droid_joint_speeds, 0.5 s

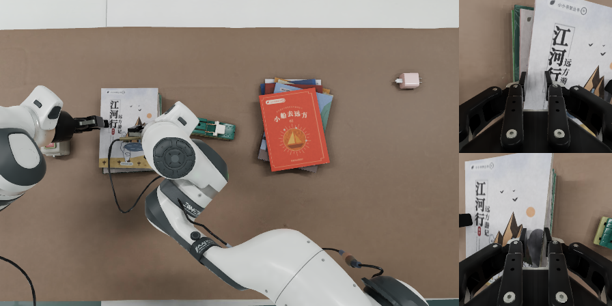R joints 44 49 1 -68 -2 145 45, 614 214 76, 34 34 -88, 9 -94 -33, 26. L joints 0 13 -4 -120 -35 141 19, 625 361 67, 21 -36 -91, 7 -92 38, 26. Camera 455 11 861, 11 0 -99, -1 -100 0

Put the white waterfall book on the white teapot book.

[0.01, 0.08, 0.00, 0.05, 0.01, 0.03, 0.02, 0.70, -0.01, -0.02, 0.00, -0.09, -0.07, 0.06, 0.06, 0.70]
